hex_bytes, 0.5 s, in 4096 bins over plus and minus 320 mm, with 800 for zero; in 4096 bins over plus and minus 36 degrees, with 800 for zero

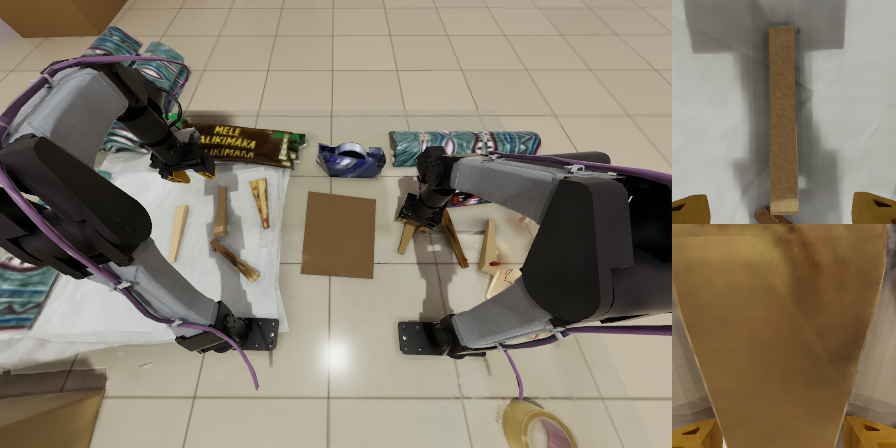R 230 548 243, -1 100 -2, 91 0 -42, 44. L -367 431 323, 1 100 -1, 98 0 19, 52. Camera 563, 0 92 40, 100 0 0

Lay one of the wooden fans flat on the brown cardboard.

7FD7FB804800800800A5B7B07F597A81D8D880172A
